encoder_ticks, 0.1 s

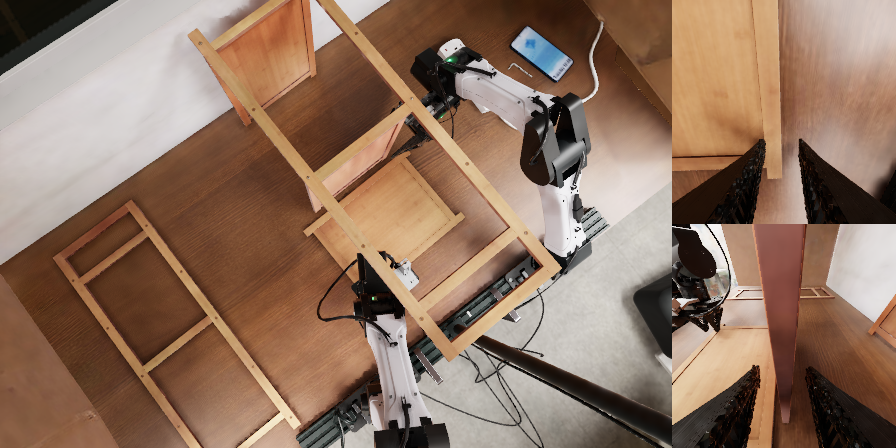R joints -1 139 108 -73 -75 -103, 436 -93 114, -4 97 -25, 100 4 -3, 45. L joints -31 86 40 -41 7 57, 184 114 22, -2 -14 -99, -100 -2 3, 37. Camera 293 165 950, 8 -7 -99, -59 -80 1
2033,3624,3272,1221,1195,880,45,1696,3027,2506,1580,2133,2699,37

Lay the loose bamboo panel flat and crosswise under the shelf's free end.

2032,3620,3265,1235,1191,874,46,1778,2957,2537,1499,2143,2816,38
